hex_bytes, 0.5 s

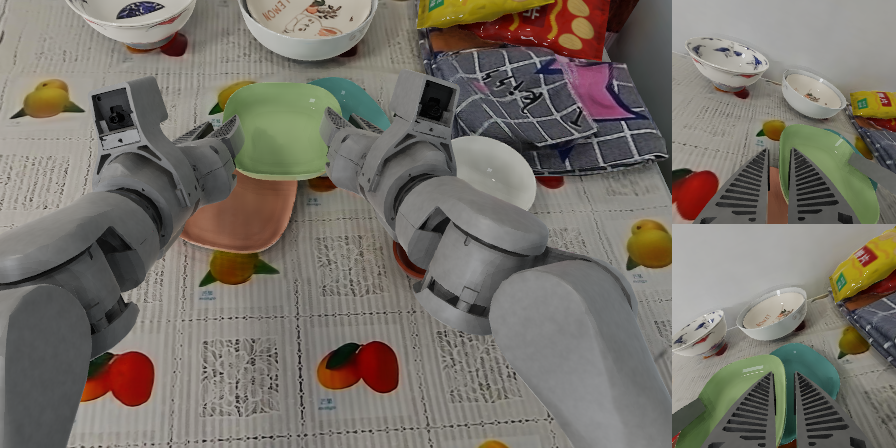R 42 507 446, -24 53 81, 93 35 5, 25. L -101 506 423, 15 53 83, 94 -34 4, 27. Camera 574, 6 86 51, 100 -7 0

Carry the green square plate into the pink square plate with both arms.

7F77F88047FE7F47F4FFF8007FD8048067F9804FFF
